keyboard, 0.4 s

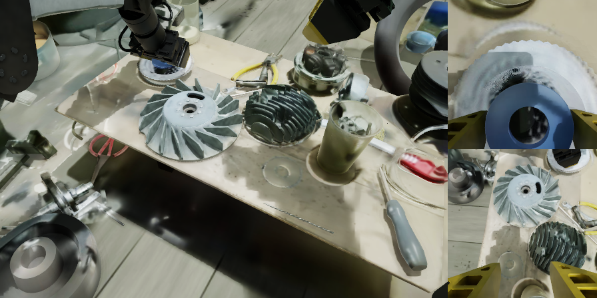R 125 215 398, -59 77 22, 36 1 93, 38. L -121 445 644, 15 88 45, 95 1 -32, 63. Camera 475, 2 76 65, 100 -3 0

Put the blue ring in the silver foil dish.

L> z15
